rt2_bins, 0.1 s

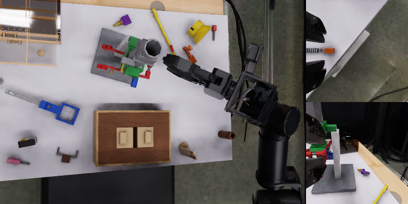R 420 -58 196, 45 76 -46, -13 -46 -88, 26. L 328 426 66, 0 1 -100, 76 65 0, 35. Camera 292 202 876, 4 -30 -95, -1 -95 30

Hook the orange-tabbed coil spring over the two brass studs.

0 128 128 128 128 128 128 173 127 128 125 128 128 128 145
